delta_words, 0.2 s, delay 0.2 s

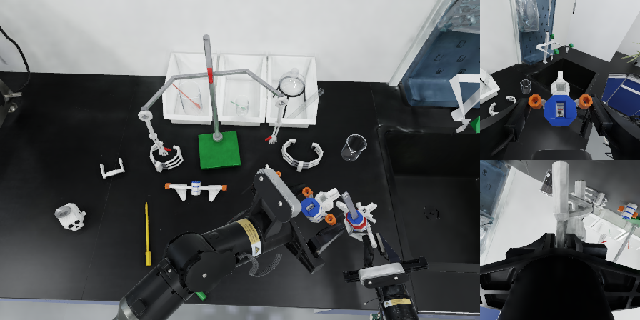R 294 691 168, -5 21 98, -90 42 -13, 8. L 124 483 168, 85 30 43, 49 -18 -85, 71. Camera 839, 0 88 47, 100 0 0

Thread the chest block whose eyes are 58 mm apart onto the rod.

R tipaway 0 close 8 L right 27 up 6 away 20 tipleft 1 close 41
